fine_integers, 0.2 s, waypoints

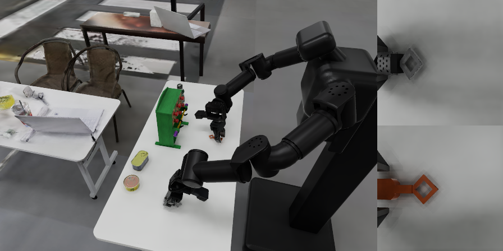R 387 -37 23, -25 7 -97, -28 -96 0, 46. L 561 411 18, 41 6 -91, -14 99 0, 28. Camera 330 950 1042, 17 -70 -69, -97 -24 0
38676,-3702,2260,-30530,4323,3962,4552,56066,41114,1787,-1834,27047,403,2765

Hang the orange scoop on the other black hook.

38768,-3745,1857,-30554,4264,3928,4616,56068,41111,1790,-1855,27026,410,0
